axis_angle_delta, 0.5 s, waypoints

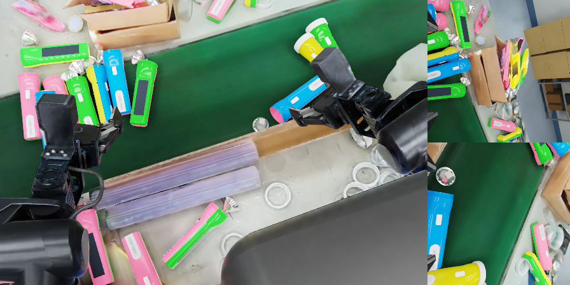R 405 -231 123, 60 20 -77, 42 -90 9, 91. L 472 195 231, 81 -28 -52, -38 -92 -9, 88. Camera 137 71 916, 28 -10 -95, -32 -95 0

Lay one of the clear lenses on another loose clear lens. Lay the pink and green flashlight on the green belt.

right position: -2.8 -0.5 -1.1; rotation: -0.45 0.52 0.72 14.1; gripper: 7.8
left position: -6.1 -2.9 -3.2; rotation: 0.46 0.61 -0.64 14.4; gripper: 7.2
